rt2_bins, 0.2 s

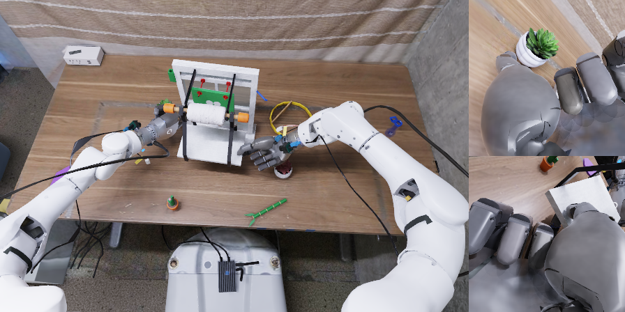R 490 -48 133, -25 97 -5, 3 6 100, 6, tips -31 -157 227, -28 -169 228, -14 -149 135, 6 -152 126, 27 -155 120. L 686 219 55, 89 29 -37, 31 -95 0, 77, tips -52 125 235, -55 212 234, -9 138 133, 10 140 129, 36 142 125. Camera 72 -47 947, 45 1 -89, 2 -100 0

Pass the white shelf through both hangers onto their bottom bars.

0 128 128 128 128 128 128 255 128 128 128 128 128 128 128 128 128 128 128 128 128 128 128 128 128 128 128 128 128 40 128 128 128 128 128 128 128 128 128 128 128 128 128 128 128
